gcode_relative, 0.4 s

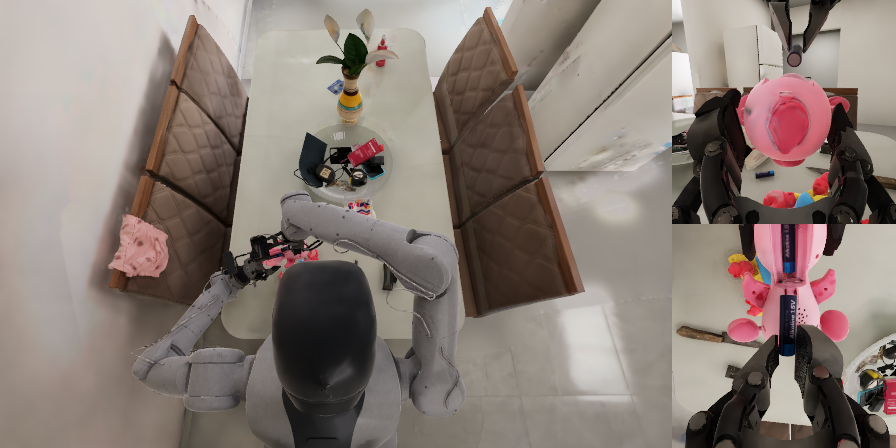R 360 112 295, 1 21 -98, 95 30 7, 13. L 347 180 226, 31 -80 52, -93 -36 0, 67. Camera 44 -36 1237, 38 1 -93, 0 -100 -1

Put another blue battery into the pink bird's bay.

T1 G91 G1 X-1.8 Y5.7 Z-2.3 A-0.7 B-0.1 C2.8 S0.0
T2 G91 G1 X0.0 Y0.0 Z0.0 A0.0 B0.0 C0.0 S26.8
